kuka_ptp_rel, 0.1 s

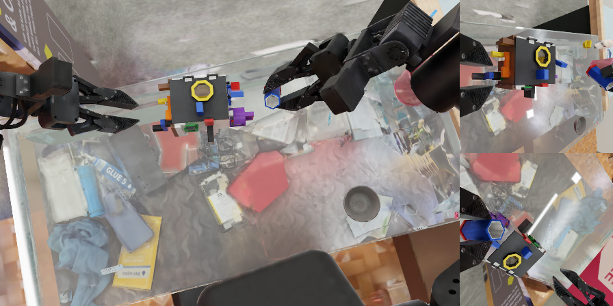R joints -51 -67 42 -121 -17 8 71, 406 -121 186, 8 64 -77, 79 43 44, 27. L joints -78 63 -79 -97 43 14 -69, 449 148 136, -11 -73 -68, -99 16 0, 26. Camera 167 23 961, 20 -5 -98, -24 -97 0

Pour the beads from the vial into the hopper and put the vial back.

R: PTP_REL {A1 1.86, A2 -1.77, A3 -1.06, A4 0.05, A5 -2.14, A6 -0.74, A7 0.12}
R: GRIP(0.0)
L: GRIP(25.5)
